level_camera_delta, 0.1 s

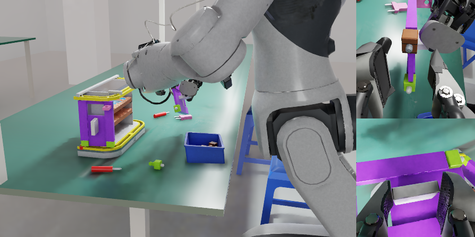R 34 312 1297, -32 83 -46, -16 -53 -83, 45. L -25 257 1230, 22 33 92, 95 -30 -12, 34. Camera 452, 0 29 96, 100 0 0

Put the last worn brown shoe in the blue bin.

R500500500500500500455 L505506521500501501501
